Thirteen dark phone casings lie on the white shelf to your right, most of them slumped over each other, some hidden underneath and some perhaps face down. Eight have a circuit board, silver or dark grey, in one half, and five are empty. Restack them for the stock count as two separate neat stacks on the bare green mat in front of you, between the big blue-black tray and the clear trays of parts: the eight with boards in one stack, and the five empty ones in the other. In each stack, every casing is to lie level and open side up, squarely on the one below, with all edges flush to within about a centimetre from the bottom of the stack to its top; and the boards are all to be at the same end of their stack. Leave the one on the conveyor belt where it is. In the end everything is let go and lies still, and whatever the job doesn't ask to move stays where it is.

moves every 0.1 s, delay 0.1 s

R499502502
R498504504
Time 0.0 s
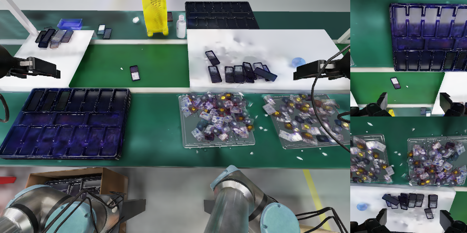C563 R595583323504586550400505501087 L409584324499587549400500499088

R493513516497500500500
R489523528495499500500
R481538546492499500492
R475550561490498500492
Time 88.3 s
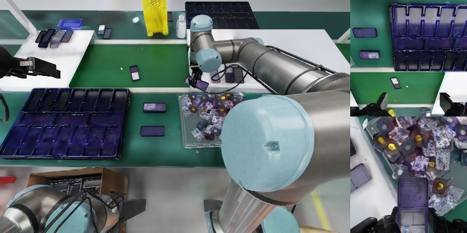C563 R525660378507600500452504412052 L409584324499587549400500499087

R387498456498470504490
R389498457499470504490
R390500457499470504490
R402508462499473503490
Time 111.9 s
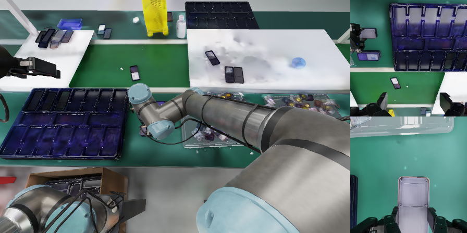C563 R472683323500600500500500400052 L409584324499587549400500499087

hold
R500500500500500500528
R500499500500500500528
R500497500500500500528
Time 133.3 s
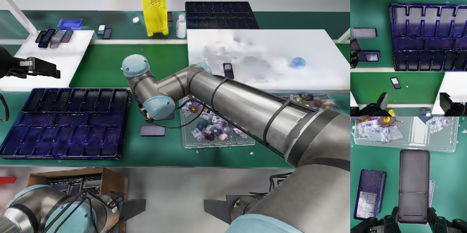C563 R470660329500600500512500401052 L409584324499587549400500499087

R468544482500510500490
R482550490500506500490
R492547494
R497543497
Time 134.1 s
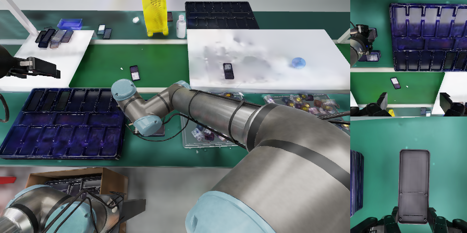C563 R460678323500600500500500400052 L409584324499587549400500499087

R501507499
R501504499
R501503500
R501502500
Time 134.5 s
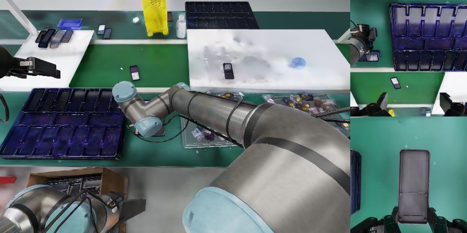C563 R460680323500600500500500400052 L409584324499587549400500499087

hold
hold
hold
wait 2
R500499500500500500528
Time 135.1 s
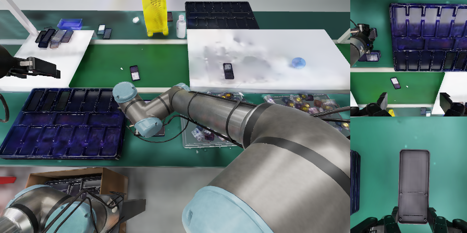C563 R460681322500600500500500400052 L409584324499587549400500499087

R500499500500500500528
R500496500500500500528
R500494500500500500528
R500481500500500500522
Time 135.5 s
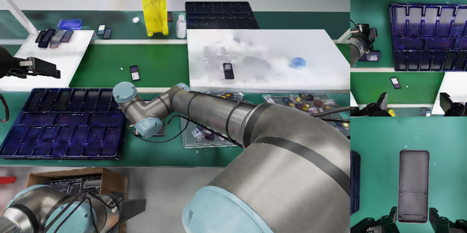C563 R460681322500600500500500400065 L409584324499587549400500499087

R499468501500500500508
R500451501
R500437502
R509434509500503500500
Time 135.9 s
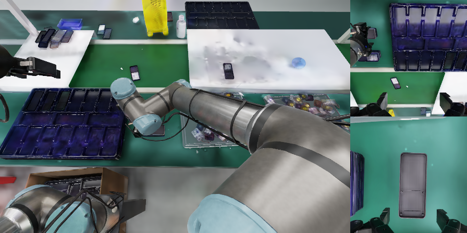C563 R460674322500600499500499400080 L409584324499587549400500499087

R517435515500507500500
R536449530501514500500
R552462543501520500500
R568476557501526500500
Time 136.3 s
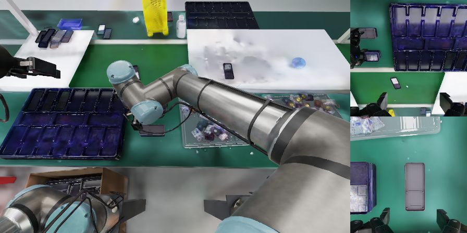C563 R464660326500600499495499400080 L409584324499587549400500499087

R579486566500530500500
R586492571500532500500
R590496574500533500500
R592498575500534500500
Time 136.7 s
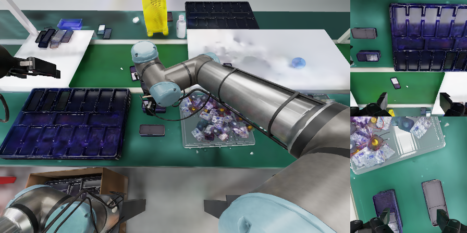C563 R482656341500600500472500404080 L409584324499587549400500499087

R592498576500534500500
R592499577500535500500
R593499577500535500500
R593499577500535500500
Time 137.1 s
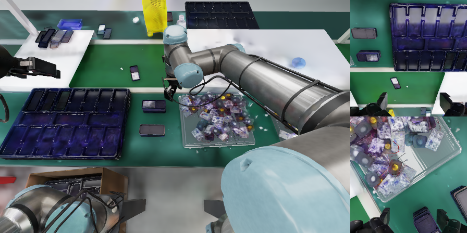C563 R504655360500600500446500416080 L409584324499587549400500499087

R593500577500535500500
R593500577500535500500
R593500577500535500500
R594500577500535500500
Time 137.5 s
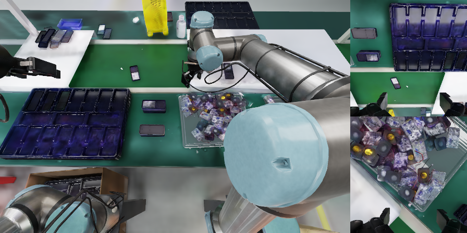C563 R526655379500600500424500435080 L409584324499587549400500499087

R594500577500535500500
R594501577500535500500
R593502577500535500500
R592508576500534500500
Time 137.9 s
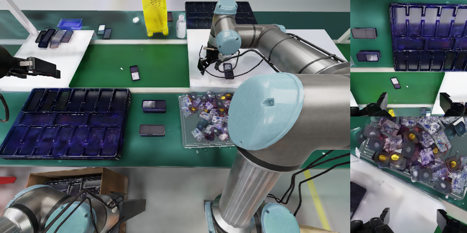C563 R548655397500600500408500460080 L409584324499587549400500499087

R591514575500534500500
R582520567500530500500
R573525559500527500500
R554522543500520500500
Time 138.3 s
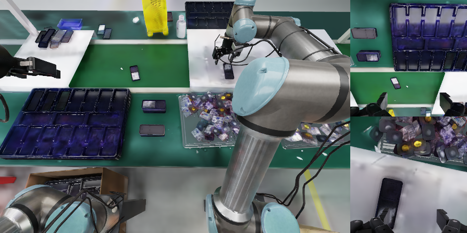C563 R569658415500600499401500487080 L409584324499587549400500499087

R538518530500514500500
R522512518500509500500
R512507510500505500500
R506503505
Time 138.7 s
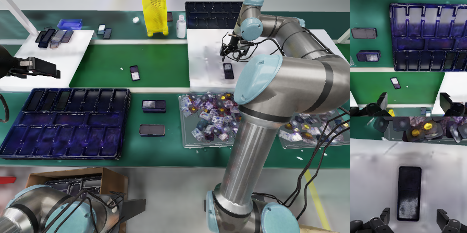C563 R580663424500600499400500500080 L409584324499587549400500499087

R503501503
R501500502
hold
hold
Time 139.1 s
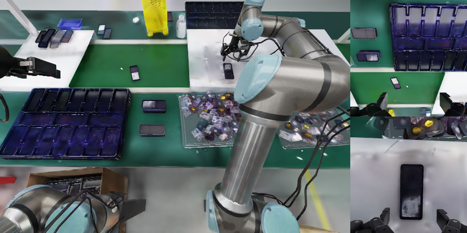C563 R581663425500600499400500502080 L409584324499587549400500499087

hold
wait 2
R500502498
R500503497
R500509491
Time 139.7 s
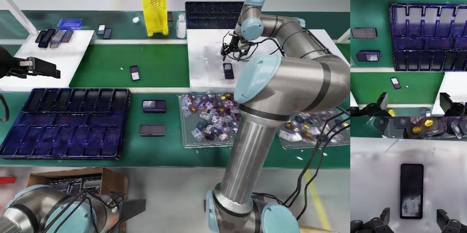C563 R581663425500600499400500502080 L409584324499587549400500499087

R500515486
R501522482
R501528479
R501530482
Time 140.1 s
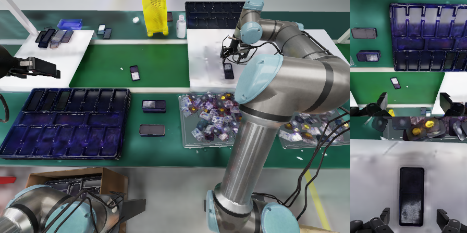C563 R581667422500600499400500502080 L409584324499587549400500499087

R501530485
R501523490
R501516494
R500509497
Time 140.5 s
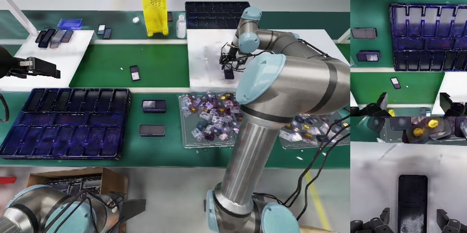C563 R581674418500600499400500502080 L409584324499587549400500499087

R500505499
R500502499
hold
hold
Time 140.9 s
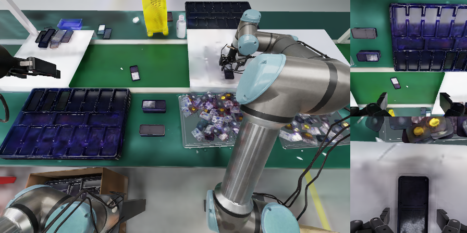C563 R581676418500600499400500502080 L409584324499587549400500499087

hold
R500501500500499500460
R500502500500499500460
R500501500500499500460
hold
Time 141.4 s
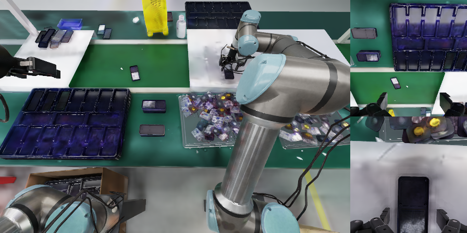C563 R581676418500600499400500502072 L409584324499587549400500499087

R500501500500500500460
R500501500500500500460
R500495500500500500460
R500490500500500500460
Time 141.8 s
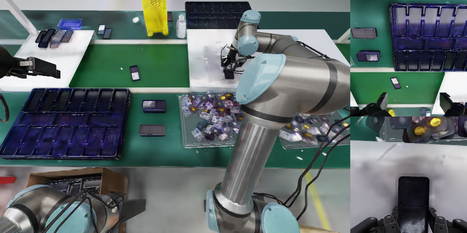C563 R581676418500600500400500501052 L409584324499587549400500499087

R500475500
R500461500
R495451498501498500490
R490447495501496500490
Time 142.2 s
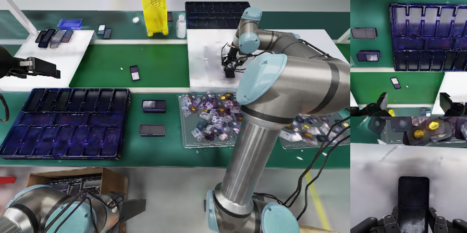C563 R581672418500600499400500501052 L409584324499587549400500499087

R471455485501488500490
R453465476500481500490
R432477464500472500490
R416487454500466500490
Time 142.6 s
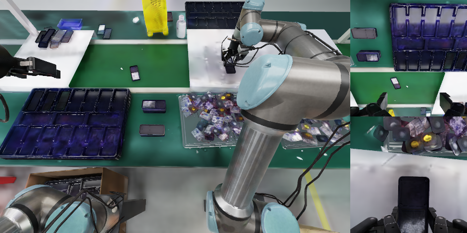C563 R576661415500600500400500493052 L409584324499587549400500499087

R405493448500461500490
R399495445500459500490
R396497443500457500490
R395498442500457500490
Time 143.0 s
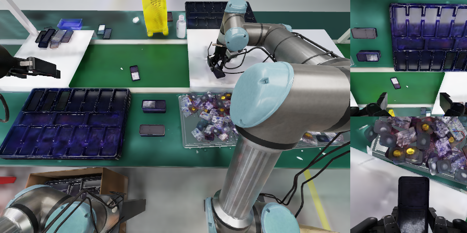C563 R554659403500600499407500463052 L409584324499587549400500499087

R394498441500456500490
R394498441500456500490
R394498441501456500490
R393498441501456500490
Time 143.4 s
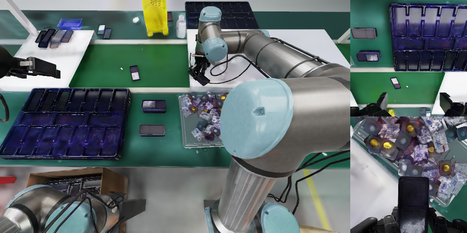C563 R529659389500600499426500432052 L409584324499587549400500499087

R393498441501456500490
R393498441500456500490
R394498441500456500490
R395498442500457500490
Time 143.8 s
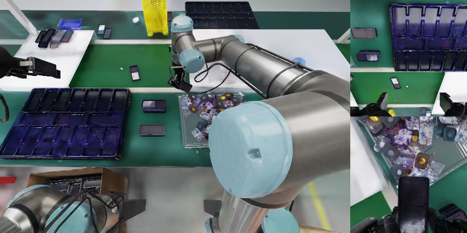C563 R503659375500600500456500410052 L409584324499587549400500499087

R406501447500461500490
R416503453500465500490
R438513465500474500490
R456521475500482500490
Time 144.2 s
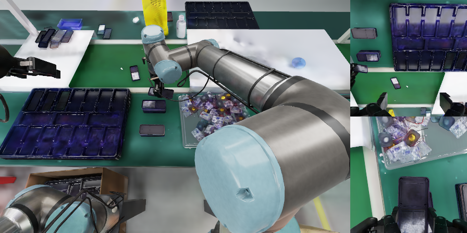C563 R481660363500600500487500401052 L409584324499587549400500499087

R473530485500489500490
R484536491500494500490
R492536495500497500490
R495533497
